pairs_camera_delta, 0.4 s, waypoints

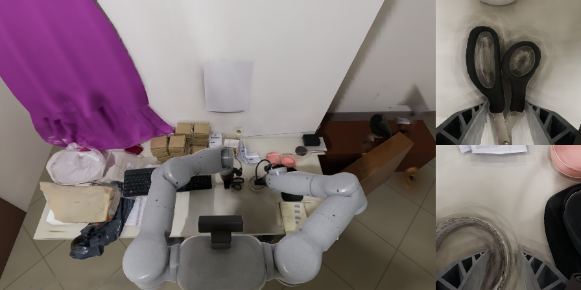R 239 187 1353, -8 17 98, 98 -16 11, 27. L 53 197 1344, 14 56 82, -3 83 -56, 35. Camera 1246, 0 -56 -83

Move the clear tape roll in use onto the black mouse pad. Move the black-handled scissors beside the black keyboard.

R: position x=+0 y=+0 z=+0 grip=+1 | L: position x=+0 y=+5 z=+9 rotation rx=-0.1 ry=+0.3 rz=+0.4 grip=+22
